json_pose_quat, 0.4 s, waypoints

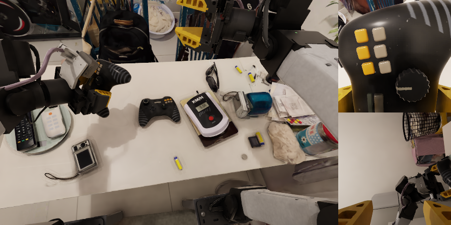R 373 -101 367, 38 92 -7, -14 -2 -99, 50. L 353 108 189, 49 -67 -55, -81 -59 -1, 70. Camera 56 -7 578, 44 -14 -88, -15 -98 8
{"right": {"position": [0.373, -0.101, 0.367], "rotation": [0.675, -0.708, 0.185, -0.091], "gripper": 0.050}, "left": {"position": [0.353, 0.108, 0.189], "rotation": [0.210, 0.784, -0.403, 0.423], "gripper": 0.070}}

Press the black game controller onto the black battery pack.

{"right": {"position": [0.373, -0.102, 0.365], "rotation": [0.675, -0.708, 0.187, -0.089]}, "left": {"position": [0.359, 0.128, 0.131], "rotation": [0.109, 0.772, -0.566, 0.267], "gripper": 0.030}}
